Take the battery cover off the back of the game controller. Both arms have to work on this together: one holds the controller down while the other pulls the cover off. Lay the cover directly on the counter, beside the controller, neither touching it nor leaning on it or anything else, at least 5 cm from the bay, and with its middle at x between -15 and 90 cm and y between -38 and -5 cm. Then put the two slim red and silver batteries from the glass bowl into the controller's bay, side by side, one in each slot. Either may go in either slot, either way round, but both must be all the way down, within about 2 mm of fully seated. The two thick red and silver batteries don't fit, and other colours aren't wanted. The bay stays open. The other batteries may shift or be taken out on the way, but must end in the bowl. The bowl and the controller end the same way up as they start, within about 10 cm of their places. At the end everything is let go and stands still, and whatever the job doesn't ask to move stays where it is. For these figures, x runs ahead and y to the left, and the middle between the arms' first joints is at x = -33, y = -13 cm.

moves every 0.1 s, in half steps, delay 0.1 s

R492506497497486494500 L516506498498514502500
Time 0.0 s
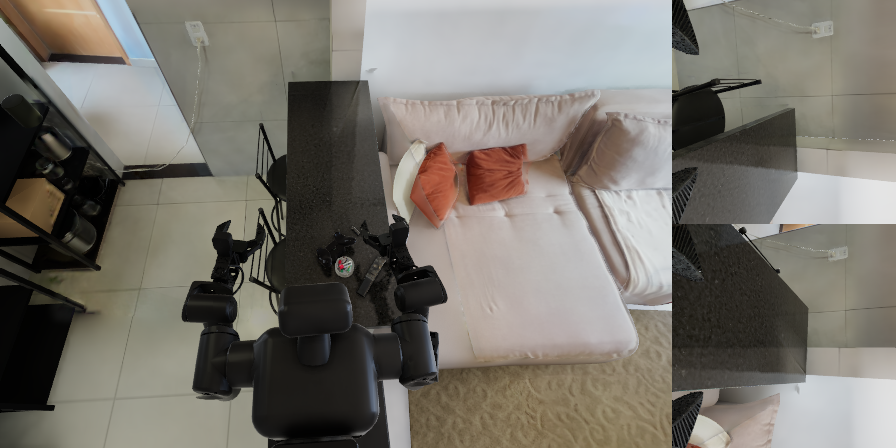C562 R535764402476531592597502525095e564787283 L428760397512526596599501487095e417790276

R483510494494470487500 L532512498496528503500
R489512495493468481500 L528518496495532505500
R492510497495468480500 L528520496495532505500e426478490
R490512497494466483500e608448522 L528520498495530505500e424474490
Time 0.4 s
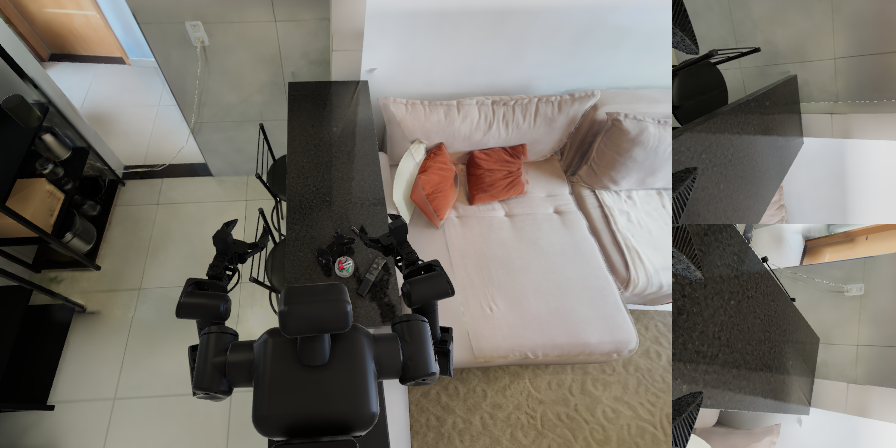C562 R530767400457538582587494548095e578781287 L436763396534529590593502464095e408787275

R492514497493466481500e608438524 L526522498495530505500
R500512498495468478500 L530520496494532503500
R489512495493466481500 L532520496494534503500
R487514496493466481500 L532518498497534505500
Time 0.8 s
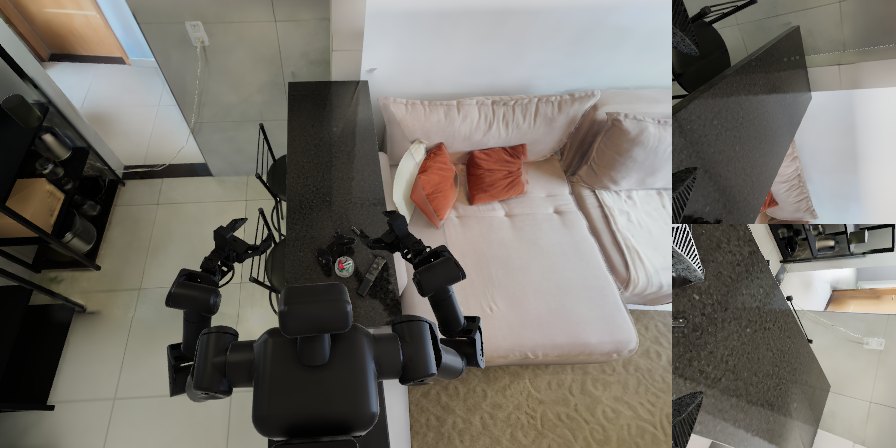C562 R528769399445546569574488567095e593772291 L443766395551532580584502445095e397782275

R488512498495468480500 L532518500497532505500
R490514497493468481500 L534520497495532505500
R490514497494466483500 L536518497495534505500
R490510499496466482500 L536516499494534503500
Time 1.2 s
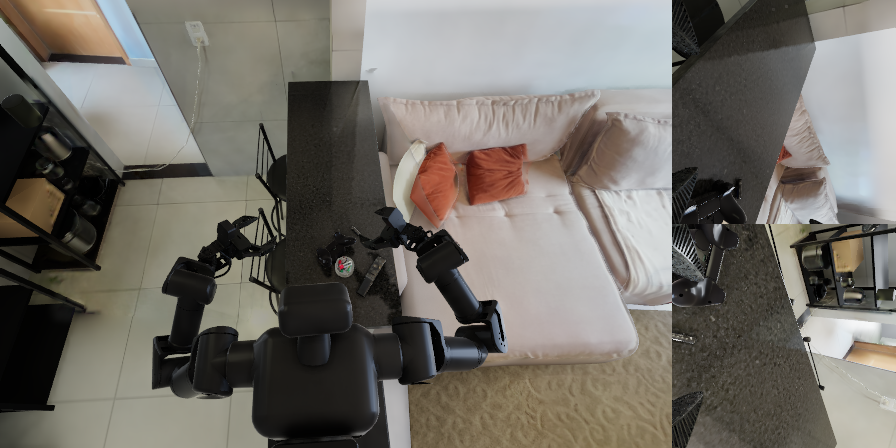C562 R523771397435556552553484583095e603759299 L450769394568536564568503426095e388776280

R490514497495468480500 L534516499494532503500
R490510497495468480500 L534516499497532505500
R488508498496466482500 L536516499497534505500
R488506502496466482500 L536516499497534505500
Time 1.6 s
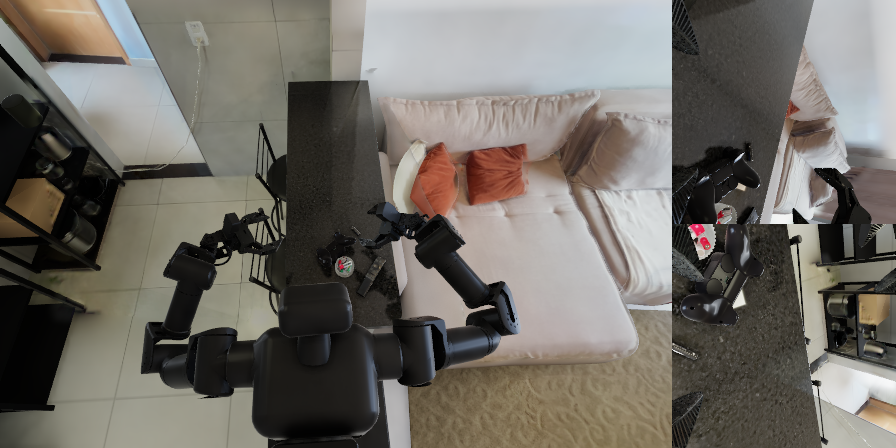C562 R520775394432567529524483596095e607748309 L459773392582540541545501410095e383770289

R486508500494466483500 L536516499497532505500
R484506502496468484500 L536516499496532503500
R480506501496468484500 L538514499496534503500
R478508499496466484500 L538514501495534505500
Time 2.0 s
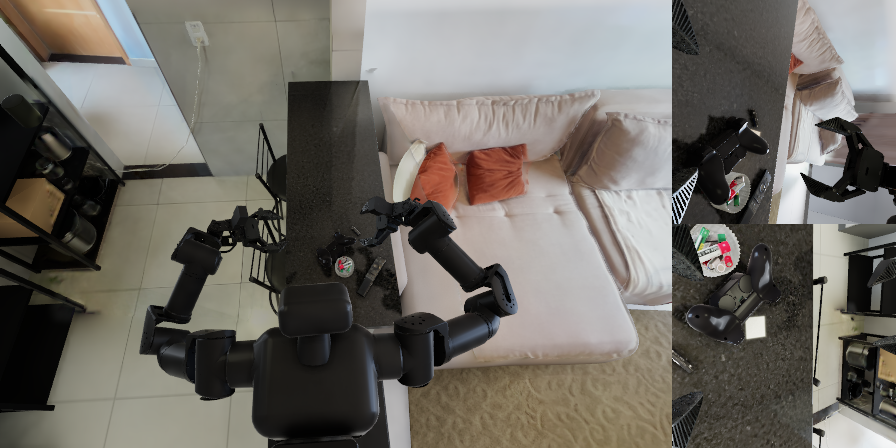C562 R517778393436576512502486599095e604743318 L466776391588542522524499403095e383766299

R478506499496464484500 L540514501497534505500
R478506499494466485500 L542514500496532503500
R476508499494466487500 L542516498496532503500
R473508498496466486500 L542514498496534503500
